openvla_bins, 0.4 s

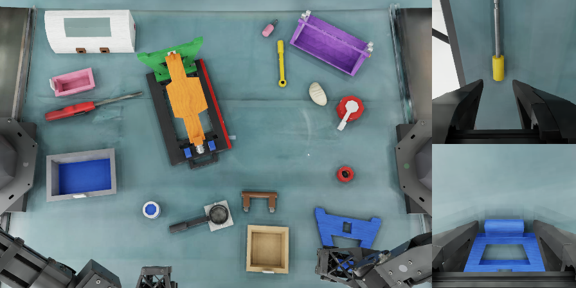R 249 238 728, -1 28 96, -98 -17 5, 57. L -90 295 673, 8 25 96, 0 -97 26, 31. Camera 783, 0 -26 -97

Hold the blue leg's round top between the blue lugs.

129 128 128 127 127 128 67 128 128 128 128 128 128 126
